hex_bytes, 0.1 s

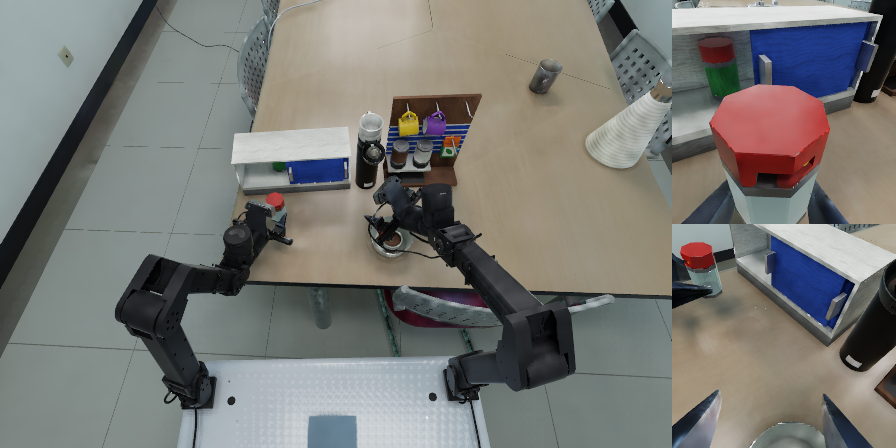R 86 749 477, -66 48 58, 64 -3 76, 63. L -180 832 518, 37 23 90, 92 2 -38, 44. Camera 921, -2 87 50, 100 2 0

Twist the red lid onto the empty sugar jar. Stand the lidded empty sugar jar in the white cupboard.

7A993D7EB72086185946F7E572C8849627F17B0A30
